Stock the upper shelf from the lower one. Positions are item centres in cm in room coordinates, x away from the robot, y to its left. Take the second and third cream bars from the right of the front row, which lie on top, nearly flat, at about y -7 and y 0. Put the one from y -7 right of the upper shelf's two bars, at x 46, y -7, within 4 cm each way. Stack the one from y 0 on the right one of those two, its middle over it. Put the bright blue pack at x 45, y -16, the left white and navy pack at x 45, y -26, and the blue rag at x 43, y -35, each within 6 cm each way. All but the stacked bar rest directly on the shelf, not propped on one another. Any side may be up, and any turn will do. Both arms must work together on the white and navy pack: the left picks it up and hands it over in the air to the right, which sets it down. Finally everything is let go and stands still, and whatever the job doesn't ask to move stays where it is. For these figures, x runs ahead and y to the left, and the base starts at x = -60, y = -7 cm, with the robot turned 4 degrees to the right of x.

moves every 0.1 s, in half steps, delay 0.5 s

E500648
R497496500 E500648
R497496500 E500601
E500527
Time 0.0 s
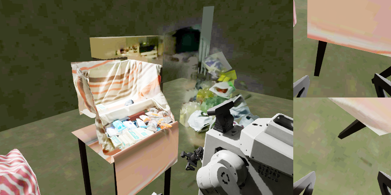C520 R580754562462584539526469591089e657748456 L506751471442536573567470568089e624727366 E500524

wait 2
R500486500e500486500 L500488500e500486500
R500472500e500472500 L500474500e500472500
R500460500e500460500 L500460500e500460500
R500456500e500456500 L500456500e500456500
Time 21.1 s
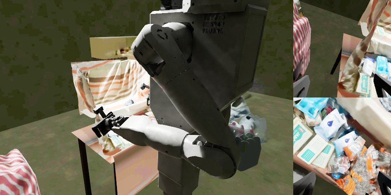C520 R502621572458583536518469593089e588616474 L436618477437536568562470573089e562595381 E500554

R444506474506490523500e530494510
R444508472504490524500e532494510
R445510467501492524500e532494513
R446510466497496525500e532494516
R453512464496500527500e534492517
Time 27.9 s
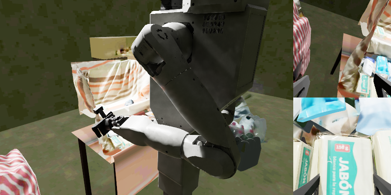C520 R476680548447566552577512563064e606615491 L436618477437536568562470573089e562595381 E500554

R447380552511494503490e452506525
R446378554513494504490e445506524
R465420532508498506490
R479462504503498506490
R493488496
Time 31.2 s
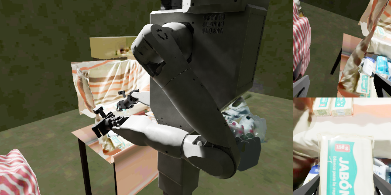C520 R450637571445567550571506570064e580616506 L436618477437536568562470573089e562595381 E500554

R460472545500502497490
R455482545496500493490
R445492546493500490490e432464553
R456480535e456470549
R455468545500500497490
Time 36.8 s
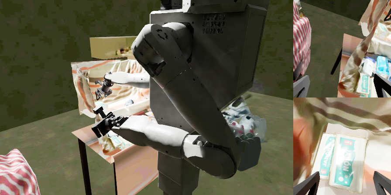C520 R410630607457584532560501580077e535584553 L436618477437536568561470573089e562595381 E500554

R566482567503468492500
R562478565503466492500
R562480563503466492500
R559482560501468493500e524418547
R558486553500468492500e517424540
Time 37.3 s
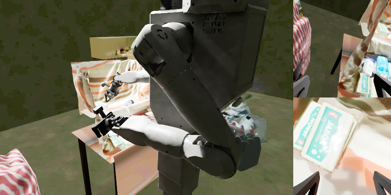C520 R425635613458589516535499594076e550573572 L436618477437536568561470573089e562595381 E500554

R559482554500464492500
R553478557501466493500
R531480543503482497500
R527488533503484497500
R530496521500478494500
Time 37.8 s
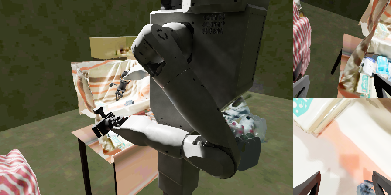C520 R441636622463593501503500600073e559556585 L436618477437536568561470573089e562595381 E500554

R534500520499478493500e504504499
R518496519501490499500e506516494
R515502510500492500495
R525514503499488496495
R524510507497488494500
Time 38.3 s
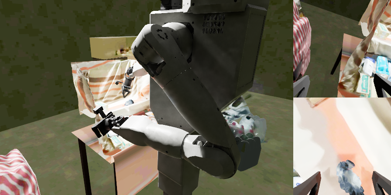C520 R451633631468595493478500598073e560546590 L436618477437536568561470573089e562595381 E500554

R517498514500492497500
R513496513501494499500e503510494
R511494509501492499500e503512494
R513502504499492499500
R520510503499492496500
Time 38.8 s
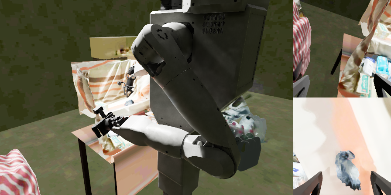C520 R457634634473595488466502594069e561547590 L436618477437536568561470573089e562595381 E500554

R513508504
hold
hold
hold
hold
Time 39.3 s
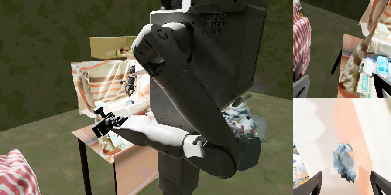C520 R459633637475596486460502591069e561547590 L436618477437536568561470573089e562595381 E500554

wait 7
R499528499497504500500
R500558500496508499500
R501556493496508499500
R497552486
R493544490
R494542497500502500494
R492534494500502500494
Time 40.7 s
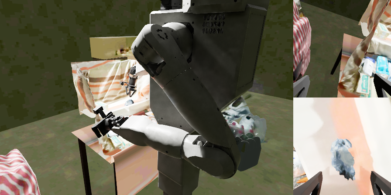C520 R461636639476596486460503592069e560549589 L436618477437536568561470573089e562595381 E500554

R492526494501500501482
R492520494500500503485
R497512497499500501460
R499504499500502500460
R497496500500502500467
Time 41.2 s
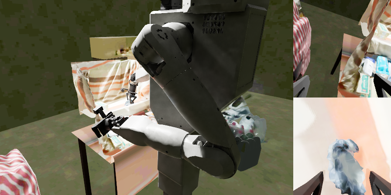C520 R462650637477596485463505593064e554556584 L436618477437536568561470573089e562595381 E500554

R497496500500500500468
R499496501500500500468
R496494501501502501468
R499460507501506501490
R501426516504510501490
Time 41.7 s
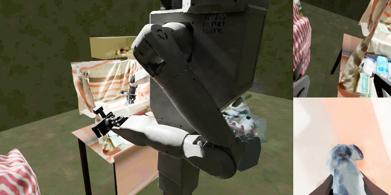C520 R461654636476596485462505593033e552558582 L436618477437536568561470573089e562595381 E500554

R507432530508520506490e556480523
R507442555513530510490e552490516
R520478540510524504490
R523506511503514500490
R511508503501510501490
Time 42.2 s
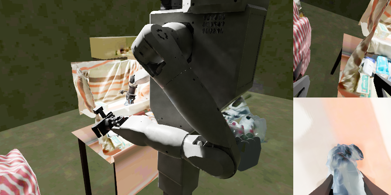C520 R460652635477596485464505593033e553557583 L436618477437536568561470573089e562595381 E500554

R503498506503510503490
R501488510503510503490
R500490508501508501490
R504492510
R504494504
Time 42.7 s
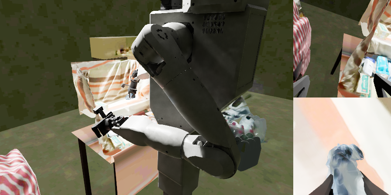C520 R462642644470595499482496598033e563555587 L436618477437536568561470573089e562594381 E500554

R501494501
R503494503
R501494504
R501494504
R500496500
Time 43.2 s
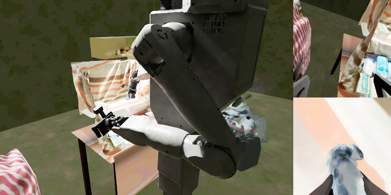C520 R461642644469595501487494599033e564556586 L436618477437536568561470573089e562594381 E500554

hold
R501496501
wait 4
R508498517501514501490
R520498534504530501490
R528500543506536500490
R535510538504536499490
R532512533501534499490
R529510533500534500490
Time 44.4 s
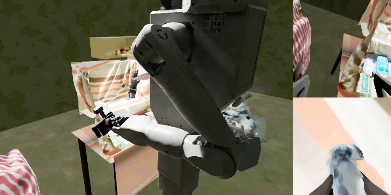C520 R462642646469595503490494599033e565556586 L436618477437536568561470573089e562594381 E500554

R527506536503536500490
R525506537504536501490
R522516528501534501490
R521524524500532500490e485510490
R513520510501518499490e489500497
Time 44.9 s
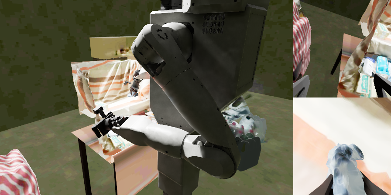C520 R468640657470594517522489597033e567559585 L436618477437536568561470573089e562594381 E500554

R501520501501506499490
R496520504
R493522501500502500490
R494518500500502500490
R493514499
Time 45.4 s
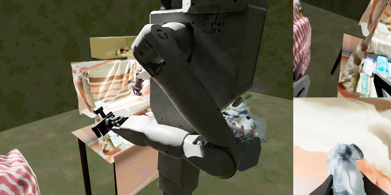C520 R475643667477593528551487585033e566564583 L436618477437536568561470573089e562594381 E500554

R496512499501500501490
R496512499e493490501
R494514497e491488503
R499510501
R494498506
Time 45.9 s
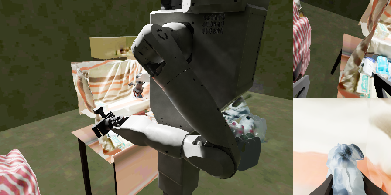C520 R476648668479593529554486583033e563565581 L436618477437536568561470573089e562594381 E500554

R494494503500500500530
R493494499499500501530
R492494497500500503526
R492496497501498501507
R496498499
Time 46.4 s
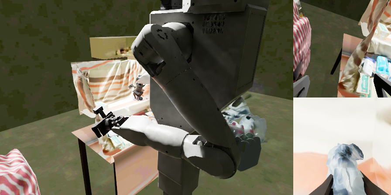C520 R476653668479593529554486583033e561565581 L436618477437536568561470573089e562594381 E500554

R497496500
R497496497
R497496500
R500496500
hold
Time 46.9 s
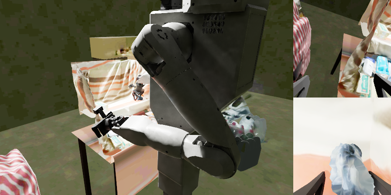C520 R476653668479593529555487583061e561565581 L436618477437536568561470573089e562594381 E500554

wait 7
R501454490
R506410480
R507414462501504510500
R514442458507508516500
R523484438503506514500e592506499
R525522417500504511500e586510494
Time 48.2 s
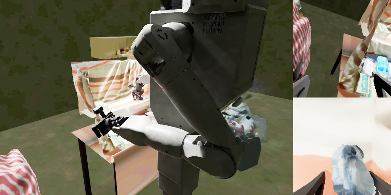C520 R475652667478593530554486583061e563564582 L436618477437536568561470573089e562594381 E500554

R513512419504506516500
R503492426507508521500
R506500449501502513500
R509504449503502511500e542494495
R510498448506508517500e550496493
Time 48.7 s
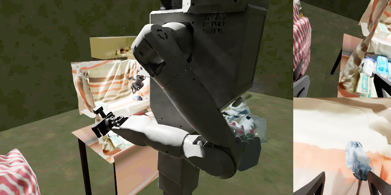C520 R474635657470589534559489580061e581564584 L436618477437536568561470573089e562594381 E500554

R505488431507508521500
R509500452503504511500
R512512446500504508500
R509506438503506514500
R503500421504506518500
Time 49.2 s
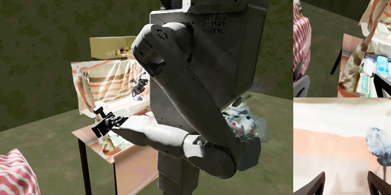C520 R474634642459582541564494577061e595568581 L436618477437536568561470573089e562594381 E500554

R507508448503504509500
R513514451501504507500
R515512444503506509500
R512508427503504511500
R509510449501502507500
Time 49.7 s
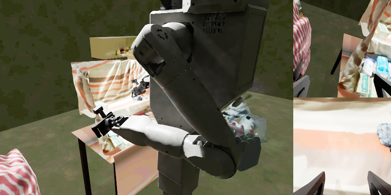C520 R473632628449572547569500573061e604570577 L436618477437536568561470573089e562594381 E500554

R516520451500502503505
R519520448503504503505
R517520435503504506500e521524470
R512520449e514520475
R519532448
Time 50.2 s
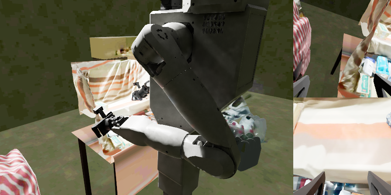C520 R475634613445566551571505570061e610573573 L436618477437536568561470573089e562594381 E500554

R520532444
R522528439500502500500
R513518456
R516528451497502497507
R519530448500502497507e512522469
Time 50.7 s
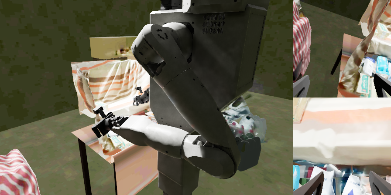C520 R479639601444564553572506569064e615577568 L436618477437536568561470573089e562594381 E500554

R520532438e514526463
R517532449
R520532449496500496500
R520528449
R520530441499502499500
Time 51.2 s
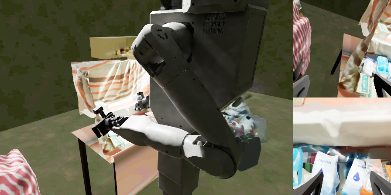C520 R483645590446564555574505567068e617580564 L436618477437536568561470573089e562594381 E500554

R512520458e509522466
R517530449496500496507e513526459
R522534442497502497507
R524538434
R516524451
